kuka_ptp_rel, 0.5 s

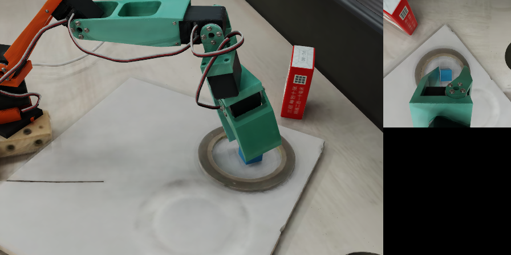R joints -23 36 -46 76 -51, 243 100 42, 27 12 -95, 78 -61 15, 40. Camera 395 -256 361, -42 65 -63, 84 54 1

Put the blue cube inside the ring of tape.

PTP_REL {A1 0.38, A2 -19.89, A3 10.88, A4 9.36, A5 -0.15}
GRIP(50.1)
